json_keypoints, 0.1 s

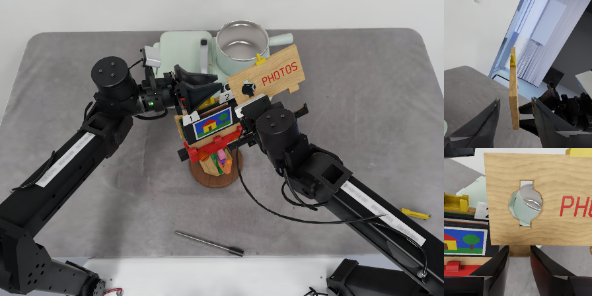R 350 -89 279, 85 22 -48, 38 -89 25, 22. L 372 -1 347, 25 -97 1, -86 -22 47, 33. Camera -12 -12 873, 42 -1 -91, -1 -100 0
{"right": {"points": [248.7, -116.2, 337.2, 342.5, -70.8, 274.2, 358.1, -108.0, 284.5]}, "left": {"points": [341.9, 115.6, 346.1, 349.4, -6.3, 359.5, 394.4, 5.1, 334.7]}}

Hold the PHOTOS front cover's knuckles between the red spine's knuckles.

{"right": {"points": [248.1, -117.7, 344.4, 347.9, -81.5, 287.6, 355.2, -99.6, 292.4]}, "left": {"points": [343.8, 105.1, 340.4, 352.4, -16.5, 355.2, 396.8, -5.2, 330.5]}}
